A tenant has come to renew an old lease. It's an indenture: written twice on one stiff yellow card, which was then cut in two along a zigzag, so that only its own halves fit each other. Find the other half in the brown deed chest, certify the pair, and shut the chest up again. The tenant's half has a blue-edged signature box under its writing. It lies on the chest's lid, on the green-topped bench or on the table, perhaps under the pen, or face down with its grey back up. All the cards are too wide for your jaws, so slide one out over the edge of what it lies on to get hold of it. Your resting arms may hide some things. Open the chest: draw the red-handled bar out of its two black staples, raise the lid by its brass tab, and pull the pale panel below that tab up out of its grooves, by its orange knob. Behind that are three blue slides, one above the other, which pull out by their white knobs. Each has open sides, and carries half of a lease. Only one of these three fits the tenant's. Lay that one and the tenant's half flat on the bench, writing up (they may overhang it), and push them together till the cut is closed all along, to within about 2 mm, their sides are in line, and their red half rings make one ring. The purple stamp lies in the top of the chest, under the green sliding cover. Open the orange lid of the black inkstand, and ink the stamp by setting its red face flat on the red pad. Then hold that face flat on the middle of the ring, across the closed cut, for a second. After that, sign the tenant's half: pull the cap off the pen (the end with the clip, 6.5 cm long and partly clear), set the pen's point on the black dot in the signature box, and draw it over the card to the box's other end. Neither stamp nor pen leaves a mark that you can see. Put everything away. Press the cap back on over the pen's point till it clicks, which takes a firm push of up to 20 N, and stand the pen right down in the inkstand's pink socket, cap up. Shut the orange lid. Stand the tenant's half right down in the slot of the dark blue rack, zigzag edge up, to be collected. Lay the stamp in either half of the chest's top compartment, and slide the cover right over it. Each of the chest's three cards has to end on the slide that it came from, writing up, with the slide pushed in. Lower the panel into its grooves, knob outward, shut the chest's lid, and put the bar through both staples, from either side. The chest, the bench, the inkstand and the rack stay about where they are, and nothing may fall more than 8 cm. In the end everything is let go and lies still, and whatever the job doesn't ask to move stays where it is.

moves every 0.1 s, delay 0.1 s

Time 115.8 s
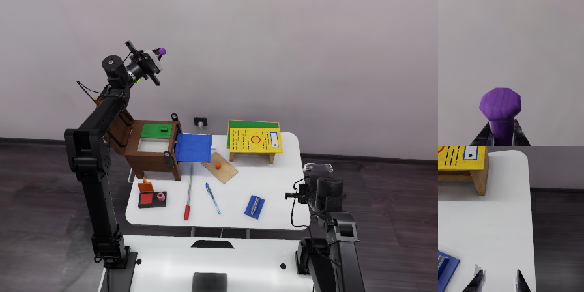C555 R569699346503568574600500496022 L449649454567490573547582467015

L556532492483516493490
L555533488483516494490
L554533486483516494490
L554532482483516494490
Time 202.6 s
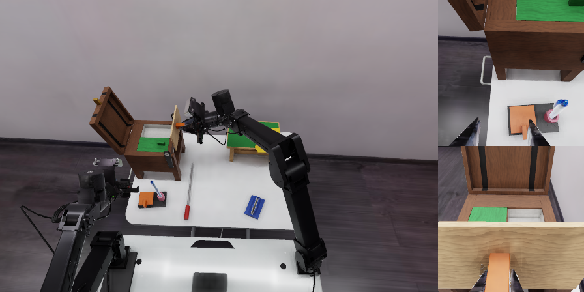C555 R460690402405531504504500600014 L416698352503567574600499498037

R491506501502501504490
R496514500500500502490
R498507499
R498497500502499502490
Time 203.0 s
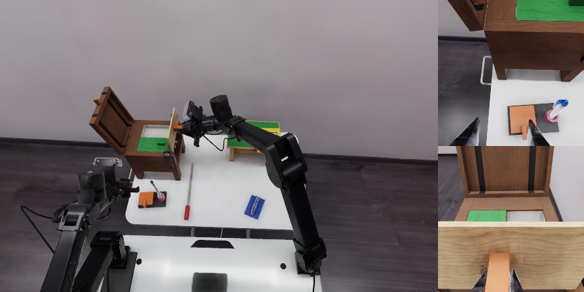C555 R458694402404528505505502600014 L416698352503567574600499498037

R499494500502499502490
R499494500502499502490
R499494500502499502490
R498494499502499502490
R499494499502499502490
R499496499
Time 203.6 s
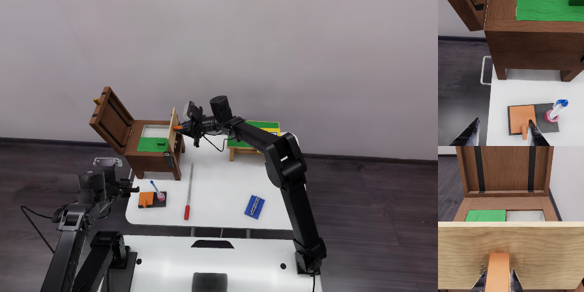C555 R457694402404527505505501600014 L416698352503567574600499498037

R499497499
hold
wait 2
R500501499
R501503499499500500490
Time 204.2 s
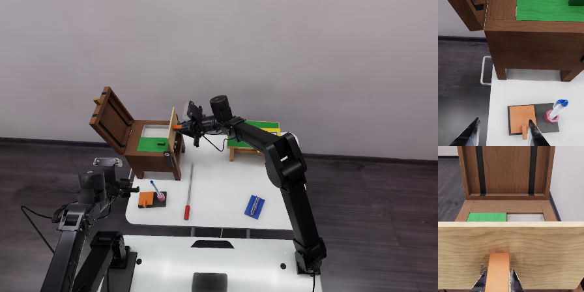C555 R457693402404526504505500600014 L416698352503567574600499498037

R501503499
hold
R501503500
R501505500
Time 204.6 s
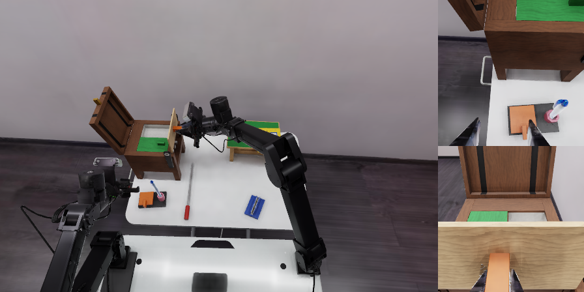C555 R457694402404526504504501600014 L416698352503567574600499498037

R500507501
R500507501
R499510501
R499512501
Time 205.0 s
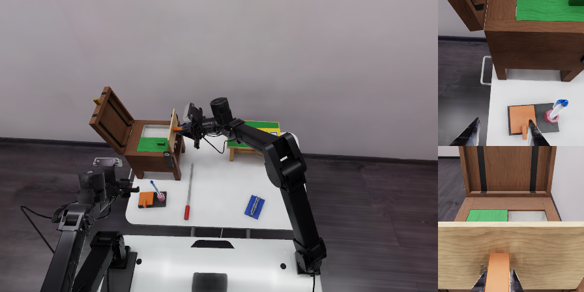C555 R457695402403526504504500600014 L416698352503567574600499498037

R499514501
R500515501
R500511501
R500505501
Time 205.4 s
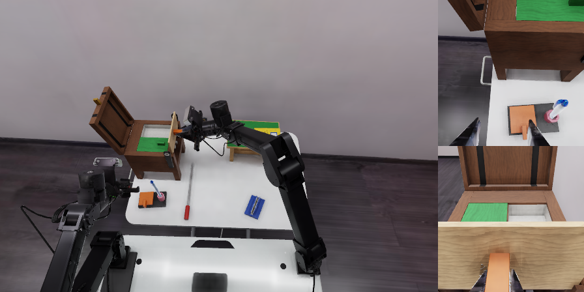C555 R457699402403526504504501600014 L416698352503567574600499498037

R500503501
R501503501
R501503501
R501503500
R500502501
R500502501
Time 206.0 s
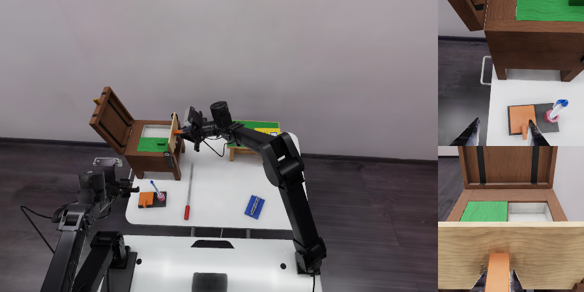C555 R457700401403526504504501600014 L416698352503567574600499498037

hold
hold
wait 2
R500508501
R499516502501501501490
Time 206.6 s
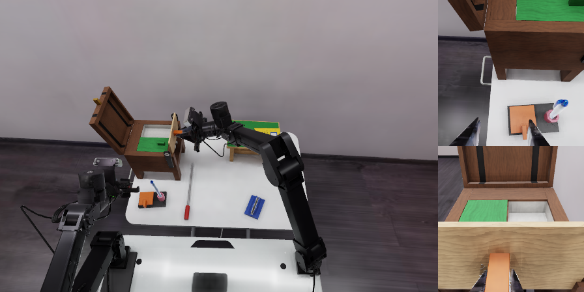C555 R457700402403526504504501600014 L416698352503567574600499498037

R499523501
R500525501
R500523501
R499522502
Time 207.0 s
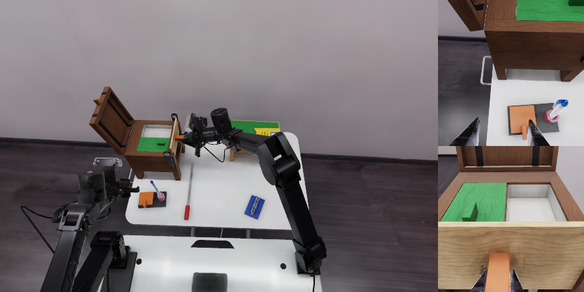C555 R457709401403526504505501600014 L416698352503567574600499498037

R500520501
R500519500499500499490
R500511500
R500503500
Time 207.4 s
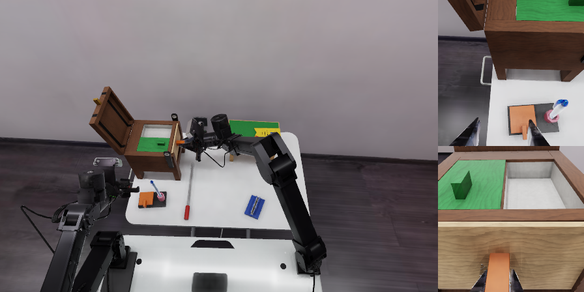C555 R457717402404526504505501600014 L416698352503567574600499498037

hold
hold
R500501500500500500521 L501486504501500498500
R500501500500500500521 L502472509502500496500
R508500499500499501517 L501454519505500494500
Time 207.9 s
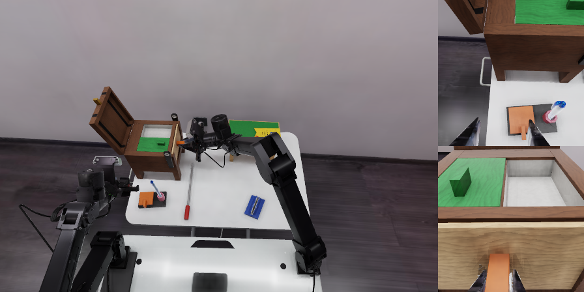C555 R457717402404526504505501600024 L416695353504567575600498497037

R516499498 L498446525507499494500
R520499496 L495442532509499494500
R521495500 L493442536511499494500
R529492498502504500500 L490447540512499494500
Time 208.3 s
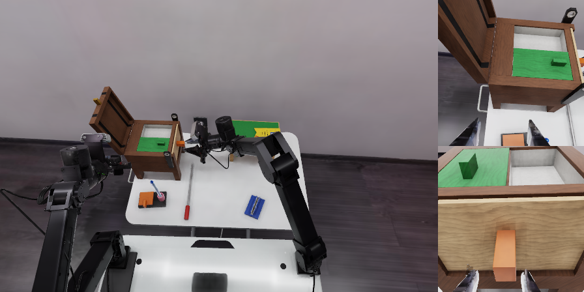C555 R462719400404526503504503600033 L415675363507560580600490499037

R539493496501509498500 L487451542512499494500
R548489489500517497500 L482460542512500495500
R553487484498523496500 L480467541512500495500
R557485477496527495500 L476477539512500496500
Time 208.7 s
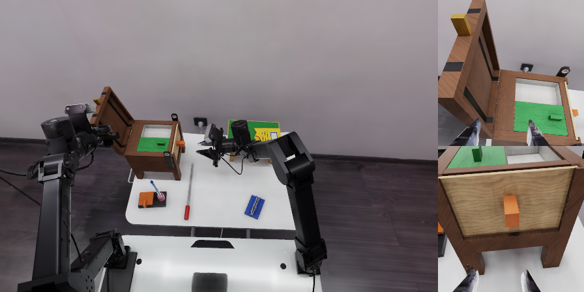C555 R478717396406530516518504598033 L409659379509548587599484499037

R560485474495529495500 L474482538513500497500
R564490471492530494500 L473492531511500498500
R567494470490531492500 L474498524509500499500
R566496470490530492500 L485500513505500500500
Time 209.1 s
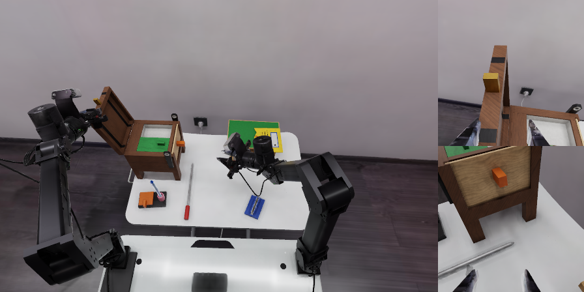C555 R500711383419539544551508586033 L399656392510537592598480498037

R565496469490529493500 L495499505
R564496470491529493500 L501497501
R562496470491529493500 L501497500
R560498470491528493500 L501498500
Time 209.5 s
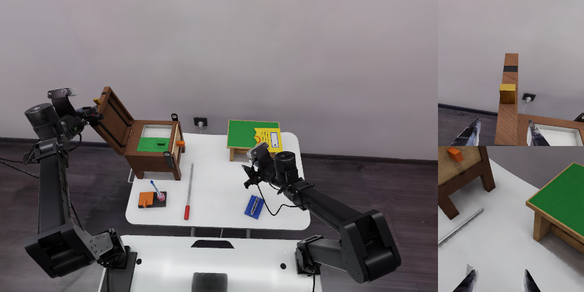C555 R524706371442550565578509562033 L396656395509535593598480498037

R559500470490527493500
R560501469490526493500
R560500468490526493500
R561496467490527492500
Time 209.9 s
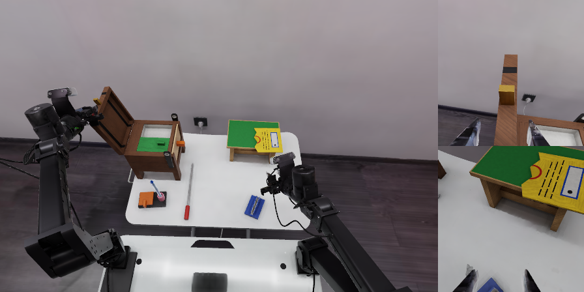C555 R545703360470559575594507533033 L396656395510535593598480497037

R562495466490527492500
R552496471492523494500
R540495477495518496500
R521497488497509497500
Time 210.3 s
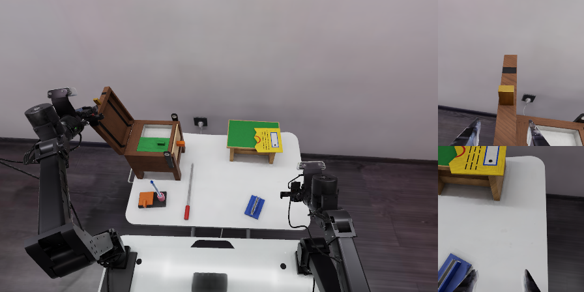C555 R565699349498566575600502502033 L396656395510534593598480497037

R508500495498503498500
R501502499
hold
hold
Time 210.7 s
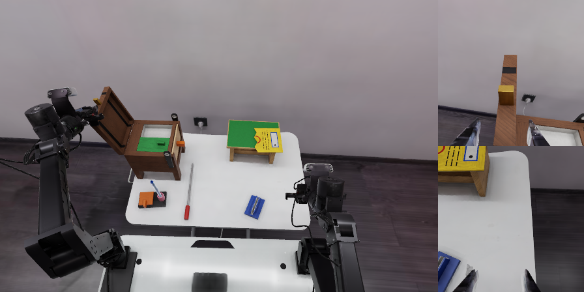C555 R569699346503567574600500496033 L396656395510534593598480497037

hold
hold
hold
L499502511501499500500
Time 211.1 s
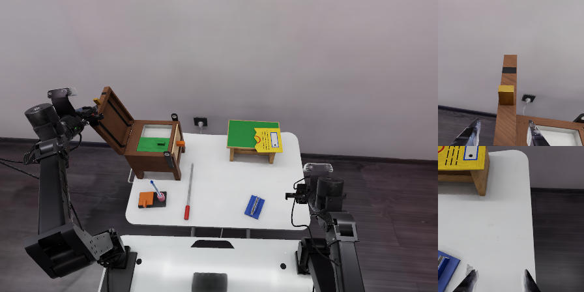C555 R569699346503568574600500496033 L396656395510534593598480497037

L498504522502498500500
L498507529
L498507529
L500504517500499501500
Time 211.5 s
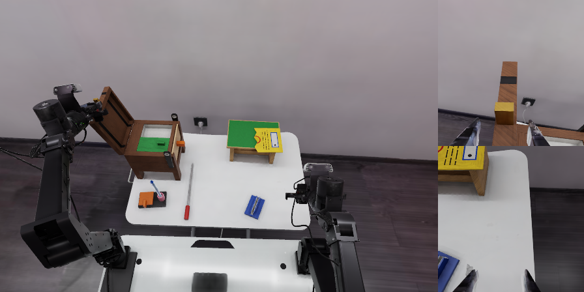C555 R569699346503568574600500496033 L397659402510534594598479497037

L501501505500500500500
hold
hold
L500499500500500500474
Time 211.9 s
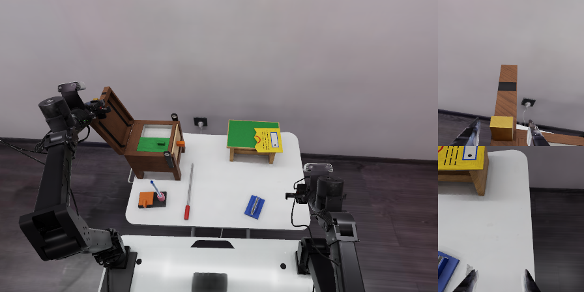C555 R569699346503568574600500496033 L397660405510534594598479497037

L499499500500500501474
L499499500500500501486
hold
hold
